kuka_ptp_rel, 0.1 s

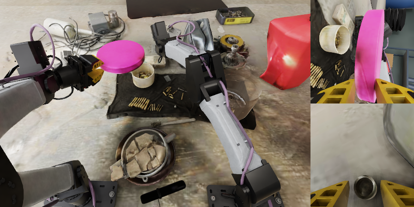R joints 24 164 145 -23 31 37, 663 -30 22, 80 -21 -57, -37 -91 -18, 37. L joints 19 68 36 0 54 -63, 333 203 188, 73 -60 -31, 24 -19 95, 23. Camera -82 3 548, 60 4 -80, 4 -100 -2

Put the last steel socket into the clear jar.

R: PTP_REL {A1 -0.02, A2 -0.31, A3 -0.61, A4 0.20, A5 -0.01, A6 0.01}
R: GRIP(37.5)
L: GRIP(0.0)
